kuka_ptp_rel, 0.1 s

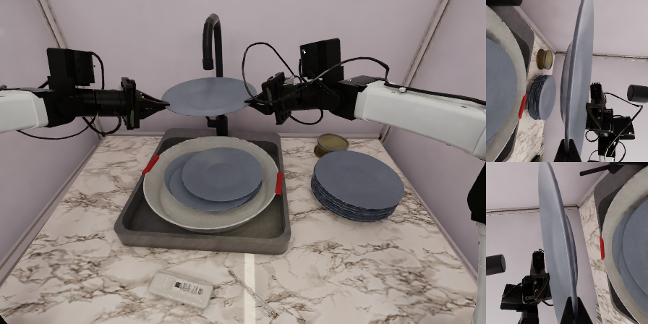R joints 33 117 107 -12 -26 80, 468 -18 298, 48 81 -33, -16 -29 -94, 3. L joints -11 101 81 -4 48 -75, 457 189 291, 47 -85 -25, 15 -20 97, 3. Camera -79 1 563, 77 -1 -64, 0 -100 2

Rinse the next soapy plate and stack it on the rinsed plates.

R: PTP_REL {A1 -0.03, A2 -0.17, A3 -0.93, A4 1.41, A5 -0.10, A6 0.20}
R: GRIP(0.0)
L: PTP_REL {A1 -0.01, A2 -0.02, A3 -0.01, A4 -0.08, A5 -0.04, A6 0.14}
L: GRIP(0.0)
